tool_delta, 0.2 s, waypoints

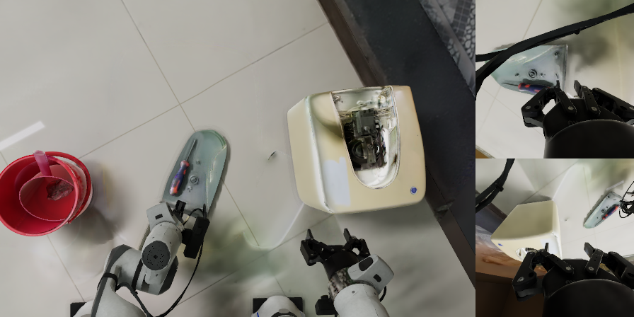R 284 931 -148, -1 88 48, -100 0 0, 88. L -108 1281 -139, 8 98 19, -36 21 -91, 40. Camera 1336, 7 100 3, 100 -7 0

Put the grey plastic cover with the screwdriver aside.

L499499507500500500501
